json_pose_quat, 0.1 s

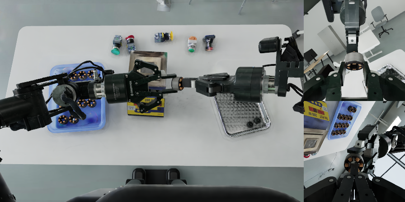R 332 -68 349, 20 86 -46, -51 49 70, 0. L 337 -32 327, 12 -99 -1, -83 -9 -55, 34. Camera 135 1 859, 28 3 -96, 2 -100 -3
{"right": {"position": [0.332, -0.068, 0.349], "rotation": [0.223, -0.180, 0.835, 0.469], "gripper": 0.000}, "left": {"position": [0.337, -0.032, 0.327], "rotation": [0.298, 0.374, -0.605, 0.637], "gripper": 0.034}}

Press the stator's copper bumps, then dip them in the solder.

{"right": {"position": [0.327, -0.078, 0.352], "rotation": [0.217, -0.182, 0.836, 0.471], "gripper": 0.040}, "left": {"position": [0.347, -0.019, 0.316], "rotation": [0.272, 0.350, -0.644, 0.623], "gripper": 0.022}}
